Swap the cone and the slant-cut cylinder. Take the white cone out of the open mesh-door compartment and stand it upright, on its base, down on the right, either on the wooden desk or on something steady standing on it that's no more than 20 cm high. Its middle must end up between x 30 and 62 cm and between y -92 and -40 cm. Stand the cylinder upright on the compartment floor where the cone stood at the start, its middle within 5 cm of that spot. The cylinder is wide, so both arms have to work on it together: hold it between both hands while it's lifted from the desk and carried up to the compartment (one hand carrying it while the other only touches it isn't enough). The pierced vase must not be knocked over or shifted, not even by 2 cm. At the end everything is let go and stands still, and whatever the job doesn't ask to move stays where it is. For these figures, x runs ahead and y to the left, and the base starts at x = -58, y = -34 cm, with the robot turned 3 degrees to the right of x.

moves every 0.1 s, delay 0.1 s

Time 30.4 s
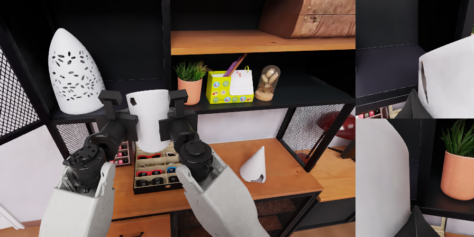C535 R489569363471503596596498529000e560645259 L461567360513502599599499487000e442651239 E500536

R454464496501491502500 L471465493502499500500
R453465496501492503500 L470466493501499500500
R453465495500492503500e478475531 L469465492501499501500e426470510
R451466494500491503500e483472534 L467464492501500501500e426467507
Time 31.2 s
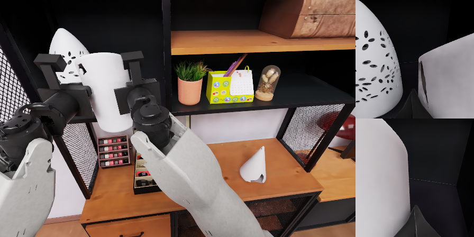C535 R467551363462501592592498538000e549632276 L439550358504500600600501496000e413639246 E500536

R494499496499497502500 L510498497500504499500
R494498496499497502500 L510498497500504499500
R494498496500497502500 L510498497501504499500
R494498496500496503500 L509498497501504499500
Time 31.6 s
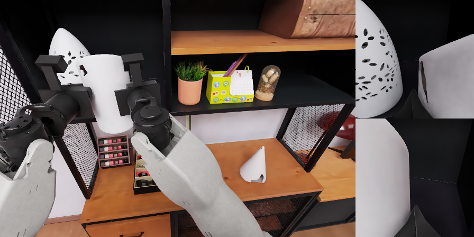C535 R467552363462502592592498538000e549632276 L439550358504500600600501496000e413639246 E500536

R494498496499496503500 L509497497500504499500
R494498496499497502500 L509497497500504500500
R494497496500497502500 L510497497500504499500
R494497496500497502500 L510497497501504499500
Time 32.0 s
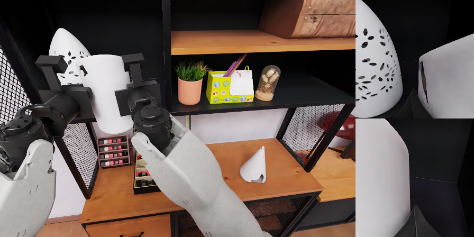C535 R467552363462502592592498538000e549632276 L439551358504500600600501496000e413639246 E500536

R494497496500497502500 L510497497501504499500
R493498510500498502500 L508498512500506499500
R492500524500500502500 L506500527500507499500
R491499531500500503500 L505500535500508500500e466474512
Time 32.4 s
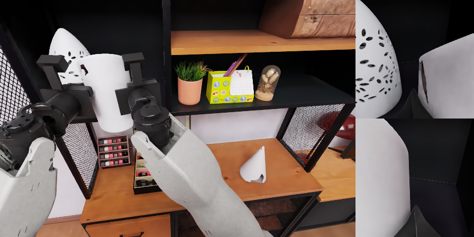C535 R467552366463502593593498537000e549631277 L439551361506500600600500494000e411637247 E500536

R490498531500500503500e509480524 L503499535500507500500e461470511
R491497528500500503500e512479526 L503496532501507500500e464470511
R491497526 L502495529501506500500
R493497523 L505497523501504499500
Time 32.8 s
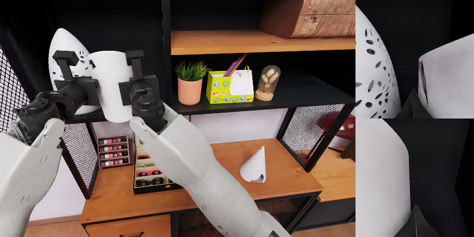C535 R466554380467502594594499533000e551625285 L437553376511501599599502489000e401629251 E500536

R493499522 L505498521501503499500
R493499520e509485516 L505497519501503499500e486483509
R494498519e510484516 L505497518501504499500e484482508
R494500511 L506500509501504499500
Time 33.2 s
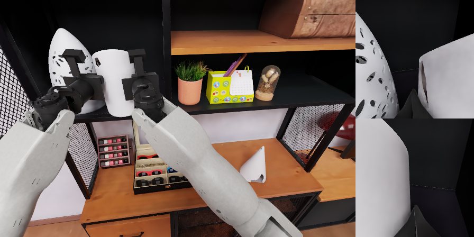C535 R465556390467502594594499533000e553621289 L437555386511501599599501489000e399625256 E500536

R494502503 L505501502501503498500
R495505498 L507504499
R496507497 L507506498e491496494
R496503497e507498503 L507503497e491495495
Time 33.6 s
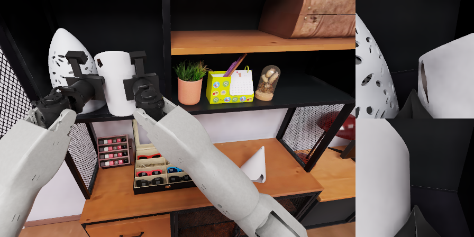C535 R464558392467502594594499533000e555620291 L436556389512500599599501488000e397623256 E500536

R496502497e507497504 L507501496
R496501497 L507498496
R496500497 L507498496
R496501497 L507498496
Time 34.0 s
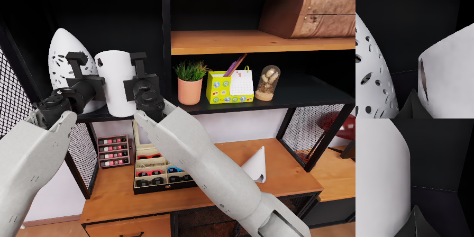C535 R464558392466500594594499534000e557619291 L436557389512499599599501488000e395622255 E500536

R496501497 L507498496
R496501497 L506498497
R496501497 L506498497
R496501497 L506498497
R495500497 L506498497
R496500498 L506498497
R496501497 L506498497
R496501497 L506498497
R496501497 L506498497
R500500499 L502498497
R504500500 L497498498
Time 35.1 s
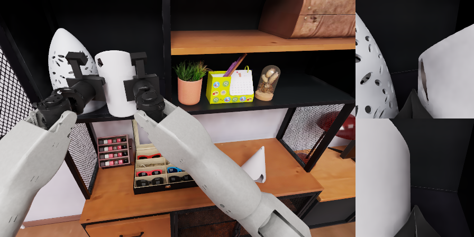C535 R464558392466500594594499534000e557619291 L436557389513499599599501487000e395622255 E500536

R508501501 L493499498
R512501503 L489499499
R511500504 L489499500
R511499504 L490499500
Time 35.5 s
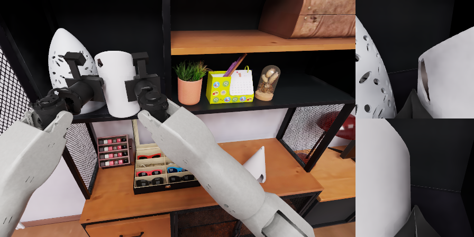C535 R464558391462501592592500538000e559620291 L437557388518499598598500482000e393621254 E500536

R510498505500504500500 L490498501500497500500
R510498505500504500500 L490498501500497500500
R510498505500503501500 L490498501500497501500e493495498
R510499505 L490498501500497501500e494495498
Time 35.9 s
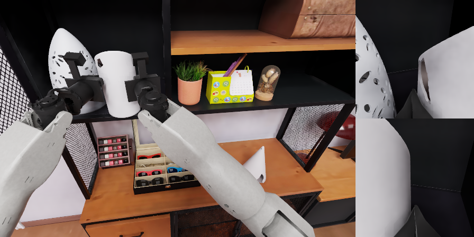C535 R465558391462501593593500538000e559620291 L437557388518499598598500482000e393621253 E500536

R510499505 L492498501
R508499504 L493497500
R506499503 L495498500
R504500502 L497499500
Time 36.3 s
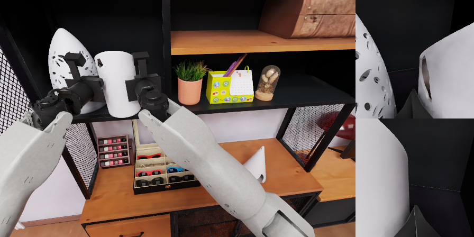C535 R465558392463501593593500537000e559620292 L436557388517499598598500483000e392620253 E500536

R502499501 L497499500
L498499500
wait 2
R503500494 L498499493
R506500488 L497499487
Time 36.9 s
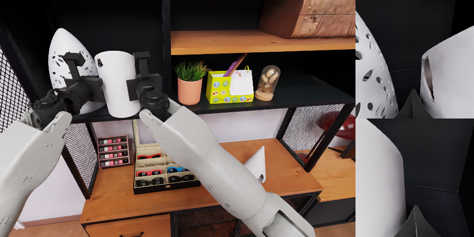C535 R466557391464500593593500536000e560621291 L435557388516499599599500484000e391620251 E500536

R511501474 L496503472
R514504464 L496508462
R515505458 L496512455
R515505457 L497515454
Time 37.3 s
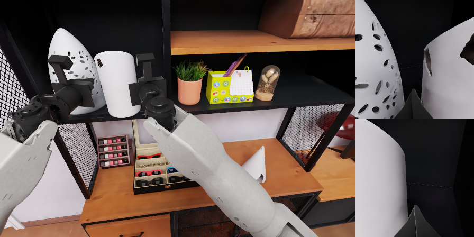C535 R471556380464500593593500536000e563625287 L433556377516498599599500484000e389622243 E500536

R521507462499500499514 L503518461499501500514
R526509467499500499511 L509520468499501500510e495506464
R534513476500501499529e521521474 L517523484498502500524
R537516483500501499520e525520473 L522523497499502500516
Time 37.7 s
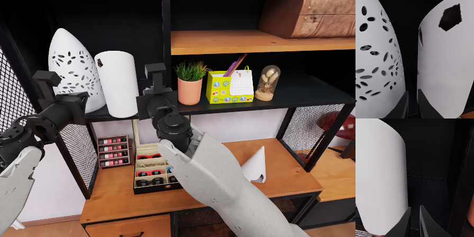C535 R480557366464499593593500536015e570632279 L433561363516499599599500484014e386624230 E500536

R538519485499501499531 L523518502500501500526
R538518484499500499522 L521515503501501500518
R539516485499501499532 L522516503500502499527
R538517485499501499522 L521516503500501499519
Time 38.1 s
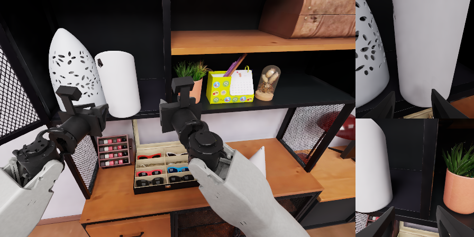C535 R495563360466499594594500534053e581638270 L443570363519500598598501481046e388626229 E500536

R521513490499500499512 L513509502501500499510
R507507496 L505502501
R498502499
R497499499 L498499501
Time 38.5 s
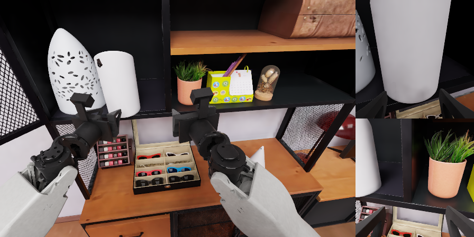C535 R504567357467501594594499533070e589641264 L448574364520500598598500480060e391629229 E500536

R497500499
R498500499
R498500499
hold
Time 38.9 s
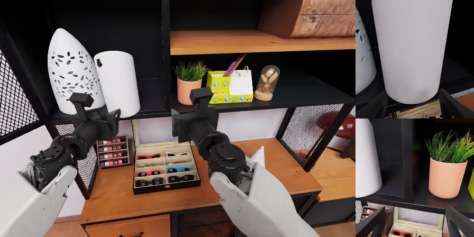C535 R503567356466501594594500534070e589641264 L448573364520499598598500480060e391628230 E500536

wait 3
L502500511
L503500522
L504498524
L504497520
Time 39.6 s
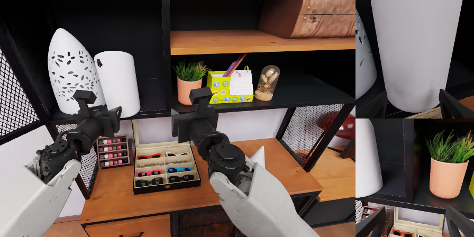C535 R503567356466501594594500534070e589641264 L447574369518500598598501482060e392628233 E500536

L504498518
L504499518
L503499518
L503498518
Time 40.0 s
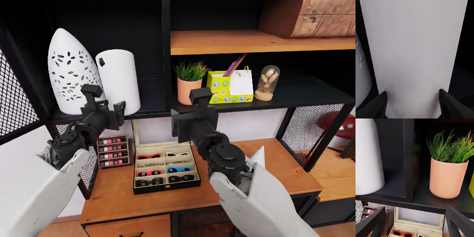C535 R503567356466501594594500534070e589641264 L449573377519499598598500481060e394628240 E500536

L504499518
L505499518
L505499518
L505499518
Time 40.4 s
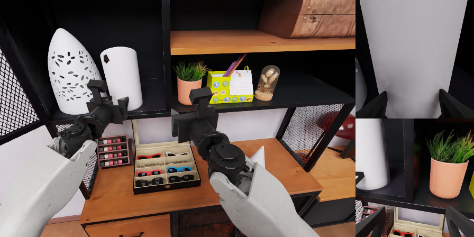C535 R503567356466501594594500534070e589641264 L450573385518499598598500482060e397628247 E500536

L504498518e512502516
L505499518e513502516
L506500518
L506499517
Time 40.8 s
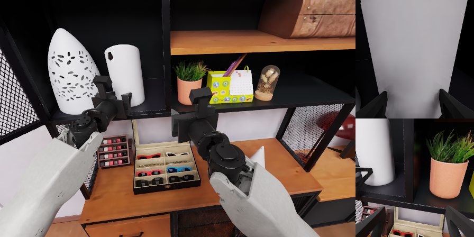C535 R503567356466501594594500534070e589641264 L451573391518499598598500482060e401628252 E500536

L505499517
L504499518
L503499511
L502499504
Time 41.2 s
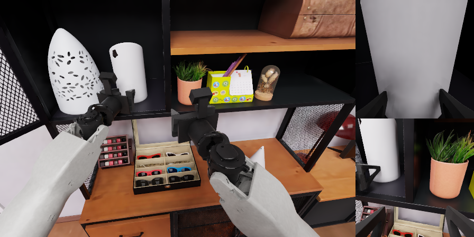C535 R503567356466501594594500534070e589641264 L452573398518499598598500482060e403627257 E500536

hold
L502500499
L503500499
L502500499
hold
L495498480
L489496461
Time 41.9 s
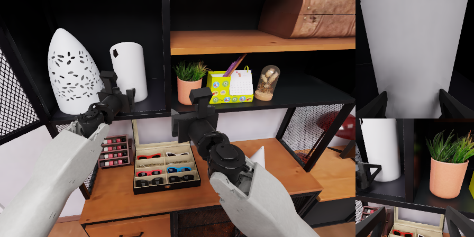C535 R503567356466501594594500534070e589641264 L452572397518499598598500482060e403627257 E500536

L487497450499500501508
L484501451498500502508
L486500451499500501508
L487500450e487505456
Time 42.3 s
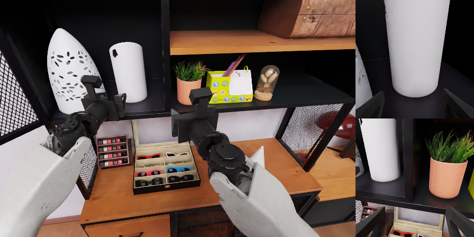C535 R503567356466501594594500534070e589641264 L446568377518497598598500482069e396629242 E500536

L488502450498501501506e489505454
L488502449498501500505
L495504466
L500505484e495499484
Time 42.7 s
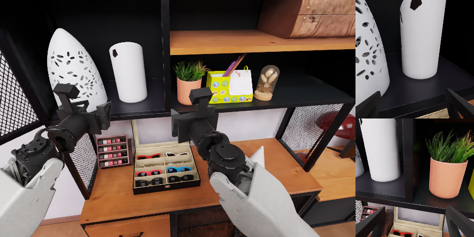C535 R503567356466501594594500534070e589641264 L440567362517498598599500483075e392630229 E500536

L503503496
hold
hold
hold
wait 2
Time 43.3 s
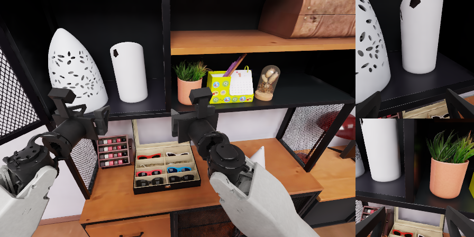C535 R503567356466501594594500534070e589641264 L441568359518499598598500482075e391630225 E500536

hold
hold
hold
hold
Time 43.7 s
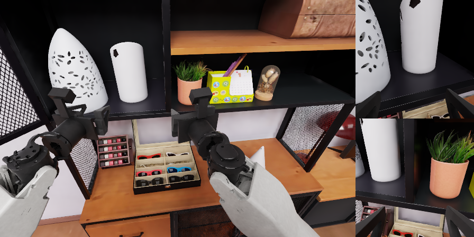C535 R503567356466501594594500534070e589641264 L441568359518499598598500482075e391630225 E500536

hold
hold
hold
hold
